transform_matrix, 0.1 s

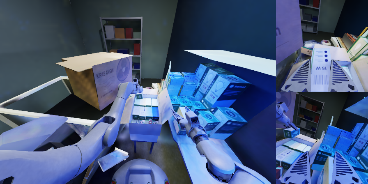R 454 -279 269, 97 -6 -24, 2 -95 30, 90. L 789 13 209, 78 -17 -60, -8 -98 16, 70. Base. Camera 51 25 716, 81 0 -58, 0 -100 0
right matrix: 0.246 0.016 0.969 0.454 0.299 -0.952 -0.060 -0.279 0.922 0.305 -0.239 0.269; gripper: 0.090
left matrix: 0.620 -0.084 0.780 0.789 0.077 -0.983 -0.167 0.013 0.781 0.164 -0.603 0.209; gripper: 0.070
base: 0.000 0.000 0.000

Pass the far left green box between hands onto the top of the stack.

right matrix: 0.189 0.017 0.982 0.454 0.349 -0.936 -0.051 -0.263 0.918 0.353 -0.183 0.268; gripper: 0.092
left matrix: 0.603 -0.080 0.794 0.771 0.139 -0.969 -0.204 0.004 0.785 0.233 -0.573 0.231; gripper: 0.066
base: 0.000 0.000 -0.001
